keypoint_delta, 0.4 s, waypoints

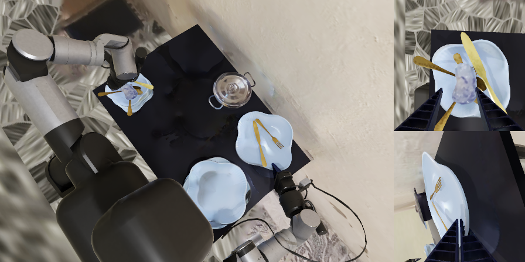R 337 1075 119, -8 54 83, 5 84 -54, 5. L -317 954 449, -33 93 16, 71 14 68, 57. Camera 1098, 0 97 25, 100 0 0

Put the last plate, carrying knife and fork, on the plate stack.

R496487490499490504498483512 L500500499497500499504502505
